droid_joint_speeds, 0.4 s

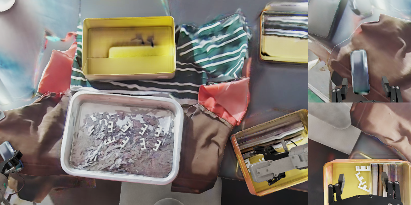R joints 87 86 -111 -126 15 8 65, 214 -215 101, -17 37 -91, 91 41 0, 69. L joints 60 24 -52 -128 -84 54 34, 170 524 72, 39 30 -87, 62 -79 1, 63. Camera 186 86 1000, 21 2 -98, 8 -100 0

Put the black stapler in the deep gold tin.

[0.00, 0.00, 0.00, 0.00, 0.00, 0.00, 0.00, 0.01, 0.14, 0.12, 0.05, 0.01, -0.15, -0.20, 0.11, 0.12]
